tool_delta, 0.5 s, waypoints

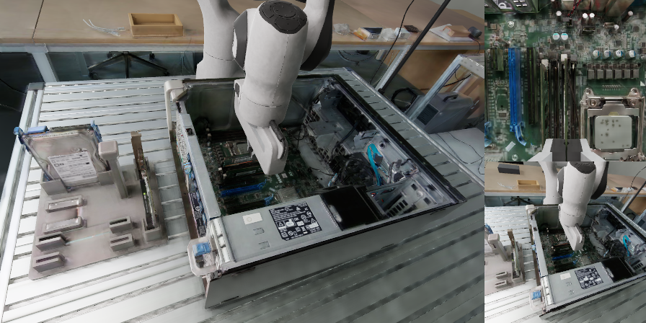R 88 392 386, 4 100 2, -32 0 95, 1. Camera 478, 12 74 66, 99 -16 0

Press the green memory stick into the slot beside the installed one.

R501498511500499500499
